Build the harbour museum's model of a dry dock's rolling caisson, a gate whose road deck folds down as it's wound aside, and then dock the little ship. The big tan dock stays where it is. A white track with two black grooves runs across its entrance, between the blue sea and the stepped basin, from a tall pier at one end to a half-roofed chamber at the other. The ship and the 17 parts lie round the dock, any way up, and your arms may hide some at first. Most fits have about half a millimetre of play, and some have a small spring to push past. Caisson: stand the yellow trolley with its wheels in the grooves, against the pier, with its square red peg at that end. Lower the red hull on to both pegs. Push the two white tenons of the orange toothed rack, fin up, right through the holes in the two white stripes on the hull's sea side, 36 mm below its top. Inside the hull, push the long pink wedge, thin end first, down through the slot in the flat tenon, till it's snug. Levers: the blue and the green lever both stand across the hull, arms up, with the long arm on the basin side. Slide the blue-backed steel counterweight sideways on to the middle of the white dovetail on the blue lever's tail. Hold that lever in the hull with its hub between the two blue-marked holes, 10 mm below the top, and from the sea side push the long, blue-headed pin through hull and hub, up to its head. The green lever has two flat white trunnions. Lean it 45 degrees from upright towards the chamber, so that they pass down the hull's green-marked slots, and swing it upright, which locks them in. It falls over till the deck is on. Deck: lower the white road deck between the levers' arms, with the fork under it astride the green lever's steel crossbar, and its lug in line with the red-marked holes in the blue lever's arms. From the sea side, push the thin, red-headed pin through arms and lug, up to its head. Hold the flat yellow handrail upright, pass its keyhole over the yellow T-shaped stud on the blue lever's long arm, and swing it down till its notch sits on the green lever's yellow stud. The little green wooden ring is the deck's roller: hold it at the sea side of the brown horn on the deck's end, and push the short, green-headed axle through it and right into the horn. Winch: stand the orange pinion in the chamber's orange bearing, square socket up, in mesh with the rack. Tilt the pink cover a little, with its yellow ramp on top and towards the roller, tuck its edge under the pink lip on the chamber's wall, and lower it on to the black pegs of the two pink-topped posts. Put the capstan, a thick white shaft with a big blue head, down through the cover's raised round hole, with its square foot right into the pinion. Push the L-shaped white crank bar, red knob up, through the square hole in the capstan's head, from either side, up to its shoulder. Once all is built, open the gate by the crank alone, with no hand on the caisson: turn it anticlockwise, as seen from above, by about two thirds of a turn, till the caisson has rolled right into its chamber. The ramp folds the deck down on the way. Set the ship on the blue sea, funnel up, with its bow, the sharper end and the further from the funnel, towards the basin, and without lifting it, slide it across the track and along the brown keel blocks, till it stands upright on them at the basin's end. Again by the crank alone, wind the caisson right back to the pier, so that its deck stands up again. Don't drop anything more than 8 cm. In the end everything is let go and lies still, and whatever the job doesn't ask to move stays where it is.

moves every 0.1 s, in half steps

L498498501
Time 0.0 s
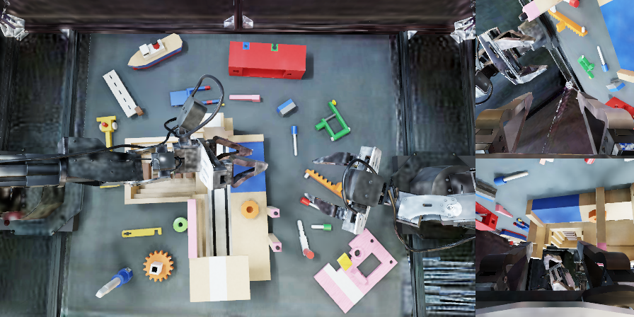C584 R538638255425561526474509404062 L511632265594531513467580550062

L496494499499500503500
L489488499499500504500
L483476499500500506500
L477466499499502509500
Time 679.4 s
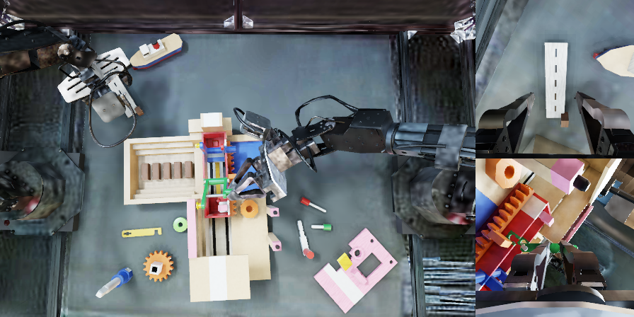C584 R497639249418537456497420440013 L428665309502600498584499555056

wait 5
R500504500
R500506500
R500506500
R500504500
R500504500
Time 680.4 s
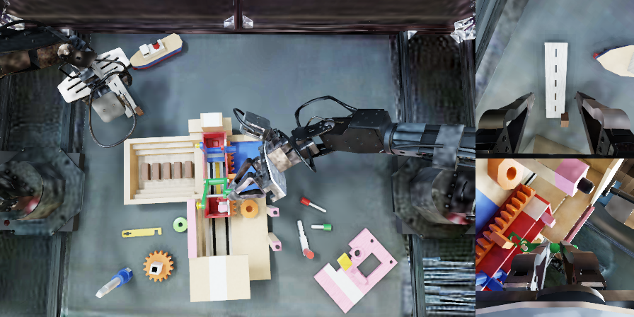C584 R497639249418537456497420440013 L428665309502600498584499555056

R500506500
R501506497
R502506499
R500504500
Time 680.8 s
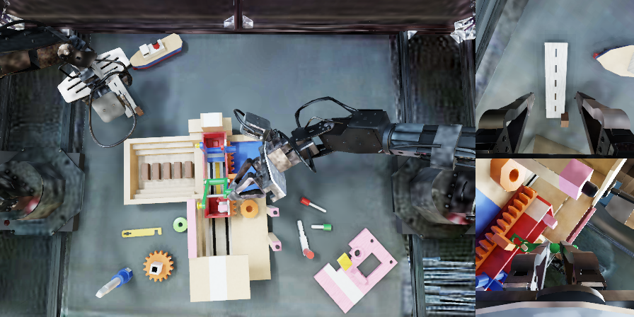C584 R497640248418537456497420440013 L428665309502600498584499555056

R500504500
R500504500
R499504498
R498504501
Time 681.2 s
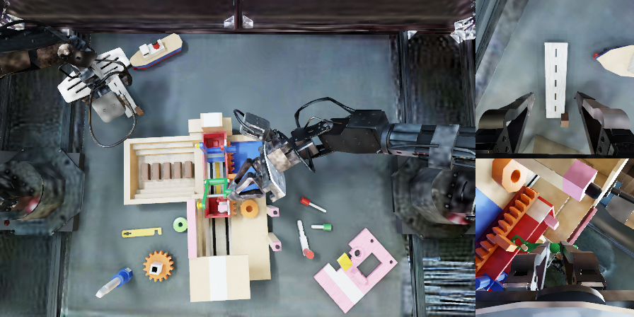C584 R497641249418537456497420440013 L428665309502600498584499555056

R497504499
R496502499
R494502500
R493504498
R491504499
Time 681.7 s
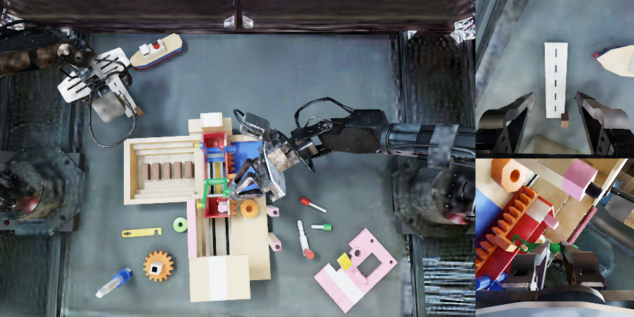C584 R497641249418536456497420440013 L428665309502600498584499555056

R489504499
R487502500
R489504499
R490504501
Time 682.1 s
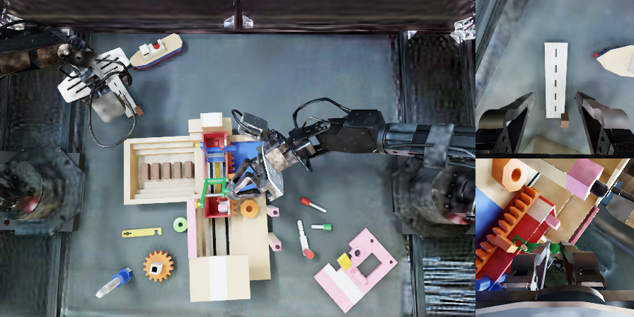C584 R496642249418537456496420440013 L428665309502600498584499555056

R489500499
R487494500
R488496502
R491496503
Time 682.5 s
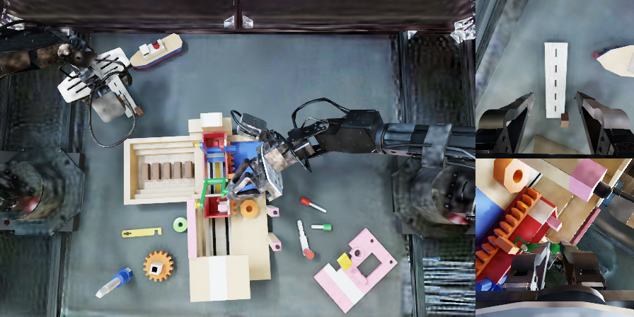C584 R496643249419537455496420440013 L428665309502600498584499555056

R491496503
R492498503
R492498503
R495498504
R494498502
R493496504
R494498502
R494498502
R494496502
R493496504
R493496504
R493496504
R493496504
R494498502
R494496502
R494496502
R494496502
R494496502
R494496502
R494496502
R494498502503502501490
R496500501
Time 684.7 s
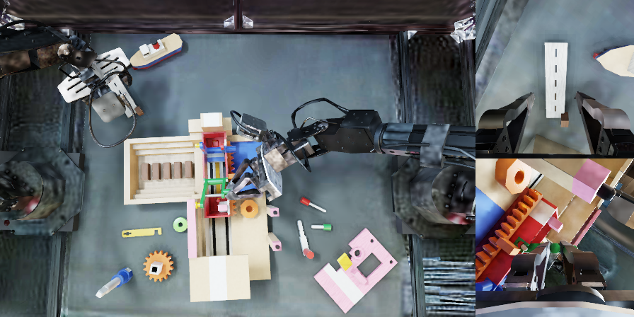C584 R496643249419537455496420440013 L428665309502600498584499555056

R497500499504502501490
R496502501505502503490
R498504501505502503490
R501506502504504501490
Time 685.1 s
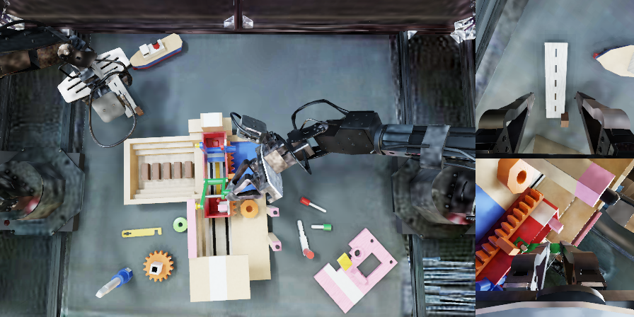C584 R496643248419538456498422437013 L428665309502600498584499555056

R500506500504504501490
R501506502504504501490
R501508502504504501490
R501508502504504501490
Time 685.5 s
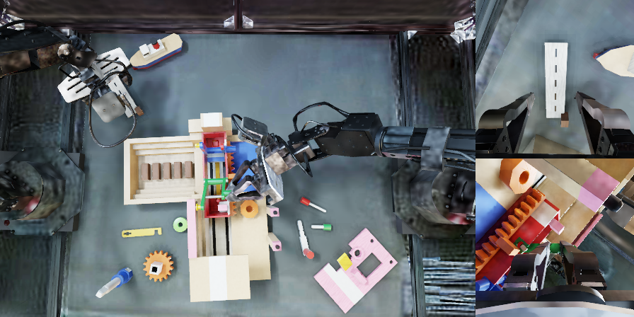C584 R496644248418537457500424435013 L428665309502600498584499555056

R501510502504504501490
R501512502504504501490
R501510502504502501490
R501510502504502501490
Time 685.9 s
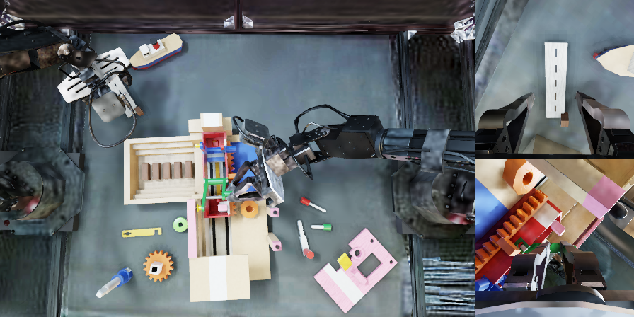C584 R496644248417537458501426432013 L428665309502600498584499555056

R501512502504504501490
R500514500
R500512500
R499508503
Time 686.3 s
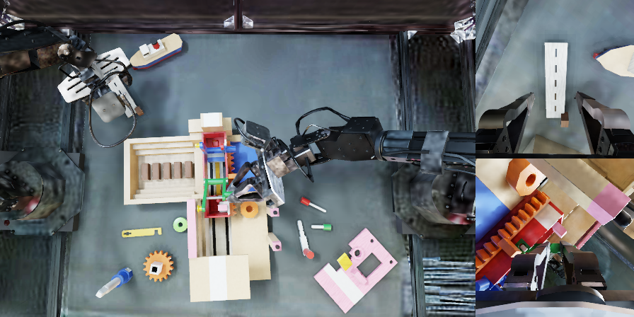C584 R496645247417537459502428431013 L428665309502600498584499555056

R499508503
R499508503
R499508503
R499508504
R499508504
R499506503
R499506503
R499506503
R499506504
R499506503
R499508504
R499508504
R501508502
R499506503
R499506504
R499504504496502495490
R497502505493502492490
R497498505490502489490
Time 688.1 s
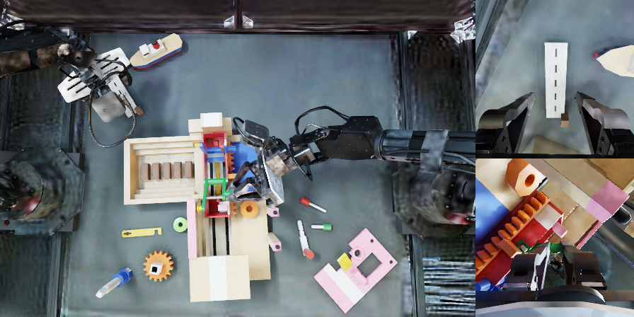C584 R496645247418538458500426433013 L428665309502600498584499555056

R498498507487502487490
R498496507490500489490
R496494508488502489490
R496494508488502489490
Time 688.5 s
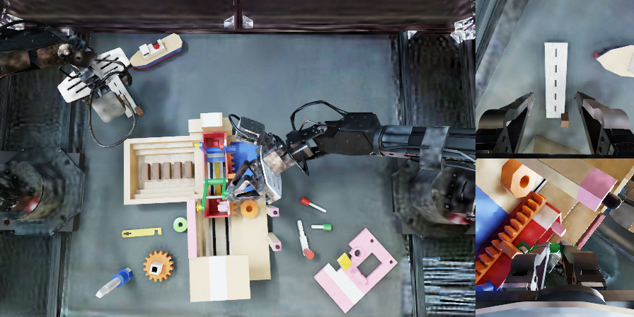C584 R496645248420541455495422438013 L428665309502600498584499555056

R496492508488502489490
R497496505496500493490
R497498505504500499490
R497498503507502502490
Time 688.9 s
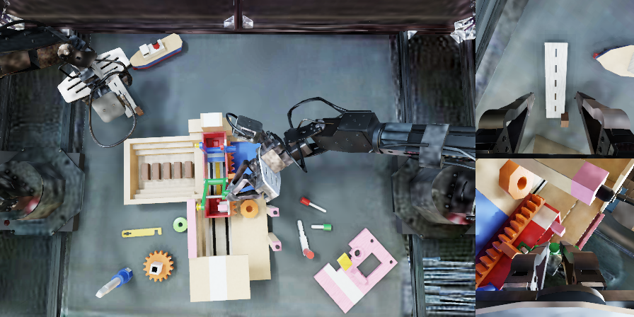C584 R496645248422543454492421439013 L428665309502600498584499555056

R496500501511502503490
R496500501513502502490
R496502501511502503490
R496500501512502504490
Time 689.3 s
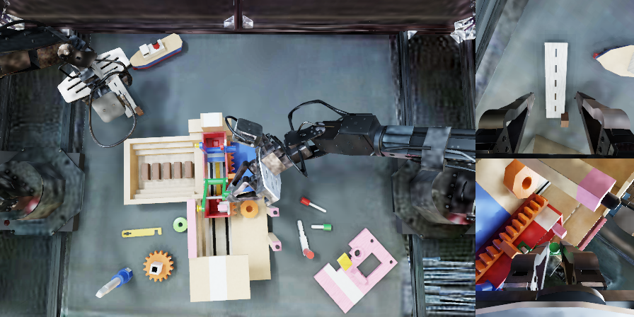C584 R496645247422545456494425434013 L428665309502600498584499555056

R496502501511504503490
R497502503511504503490
R497502503511504503490
R496502501511504503490
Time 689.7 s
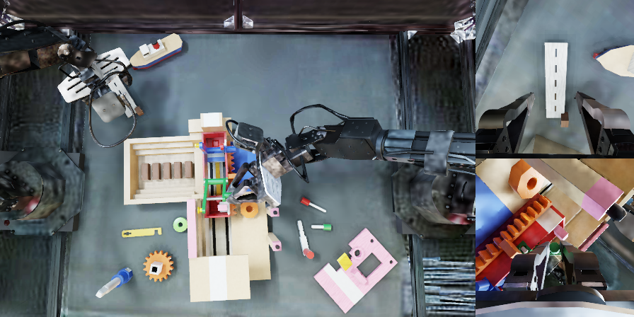C584 R496646247422546458497430428013 L428665309502600498584499555056

R496502501509504503490
R497502503501504504490
R498498507495504504490
R498498507489504504490
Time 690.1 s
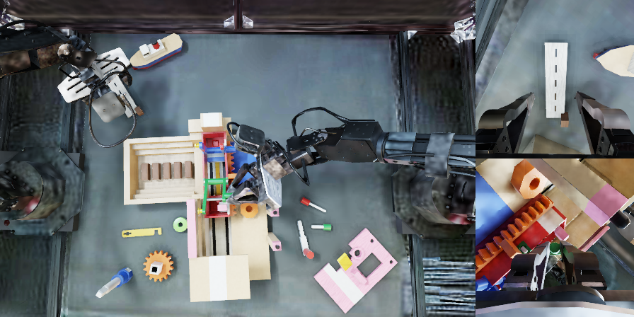C584 R496646247421545459498432427013 L428665309502600498584499555056

R499500509486506503490
R501500510486506503490
R501500508486504503490
R501502510484504503490
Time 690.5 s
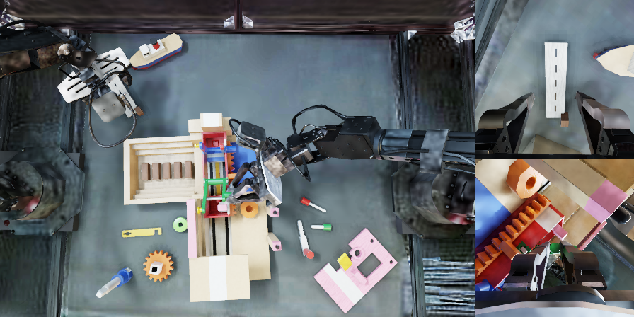C584 R496646247419541457500427432013 L428665309502600498584499555056

R501502510484504503490
R502502512486504503490
R504502511486504503490
R503502508492504501490
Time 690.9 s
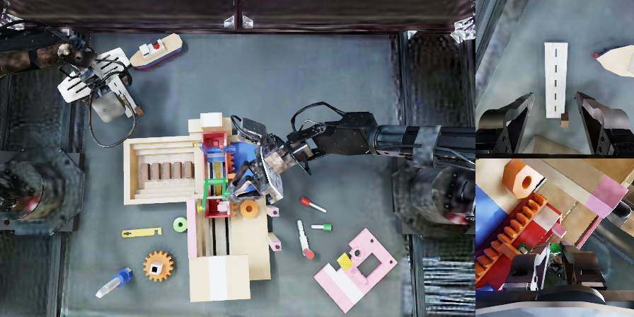C584 R496645247419535454501422437013 L428665309502600498584499555056

R502504506499504498490
R502504506505504496490
R501504504507504496490
R501506504507504496490
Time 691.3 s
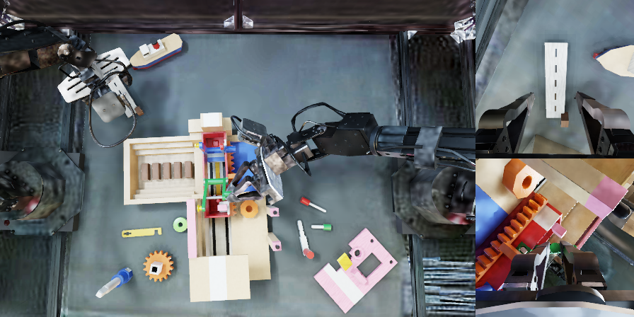C584 R496645247419537455501423436013 L428665309502600498584499555056

R501506504507504496490
R501506504507504496490
R499508504507504496490
R501506504505502496490
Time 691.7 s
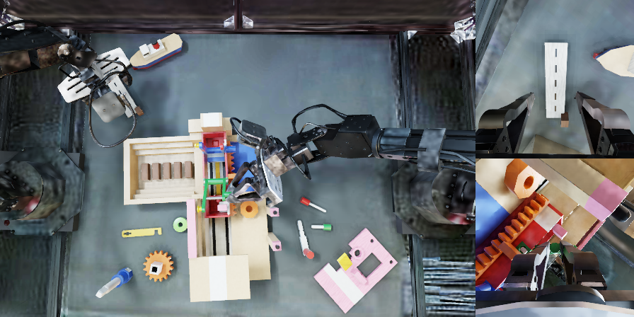C584 R496646247419539456500425433013 L428665309502600498584499555056

R499504504
R499506504
R499504504
R499504504
R499504504
R499504504
R499506504
R499506504
R499504504
R499506504
R499504504
R499504504
R499504504
R499504504
R499504504
R500504506
R499506504
R499504504
R499504504
R500502506496502493490
R498500507490502491490
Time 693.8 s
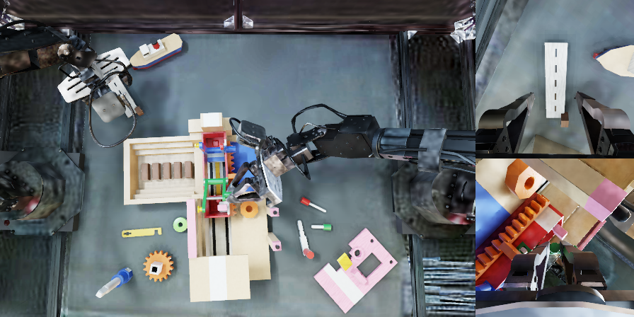C584 R496646247420540456499425434013 L428665309502600498584499555056

R498498507488502489490
R499496509485502488490
R497496511485502488490
R497496511485502488490
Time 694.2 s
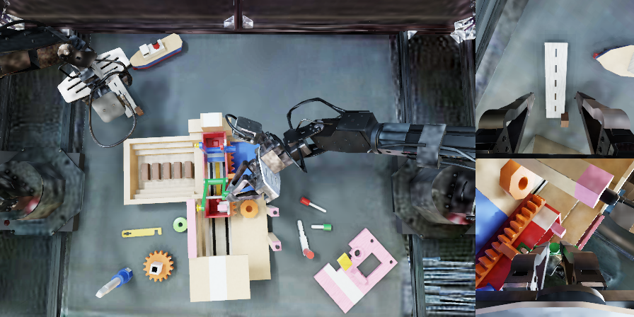C584 R496645248422542453494421440013 L428665309502600498584499555056

R497494509486502490490
R497494509484502491490
R496496508492502494490
R498500507501502497490
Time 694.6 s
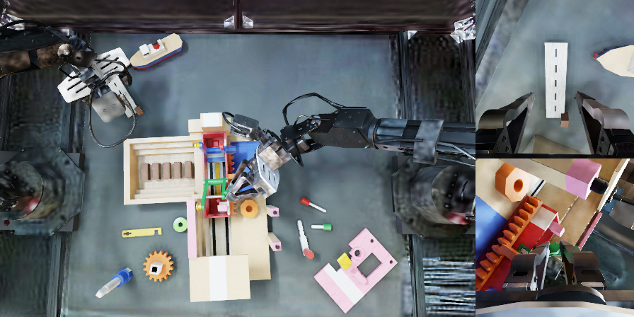C584 R496645248424542450490417444013 L428665309502600498584499555056

R497500505509502501490
R497502503511502503490
R496502501513502502490
R497502503513502502490
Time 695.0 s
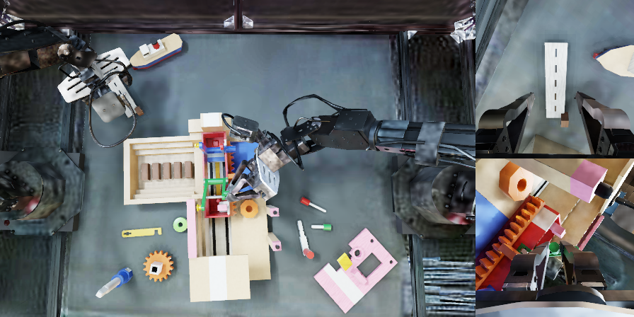C584 R496645247425544452492421440013 L428665309502600498584499555056

R497502503511504503490
R496502501511504503490
R496502501511504503490
R496504501511504503490
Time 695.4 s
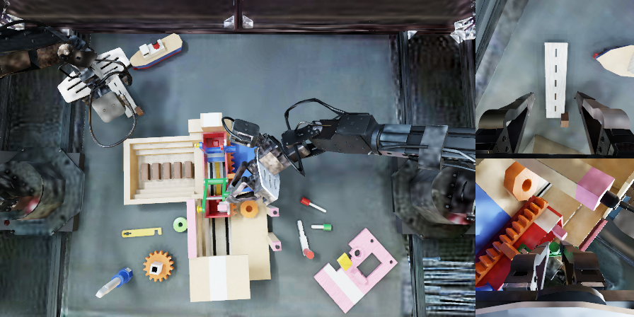C584 R496646247424546454494425434013 L428665309502600498584499555056

R496504501511504503490
R497504503511504503490
R496502506504504501490
R496500508496506499490
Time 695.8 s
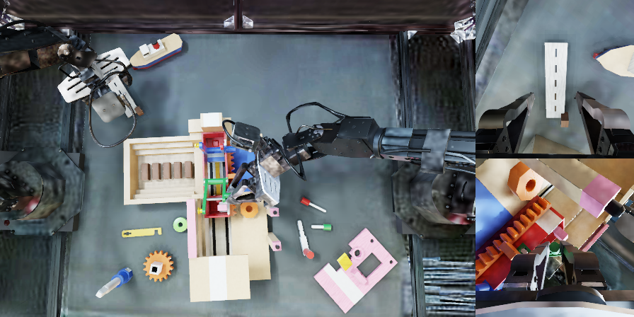C584 R496646247424548456495428431013 L428665309502600498584499555056

R497498509491506497490
R497498509486506496490
R497498509487504498490
R497498509487504498490
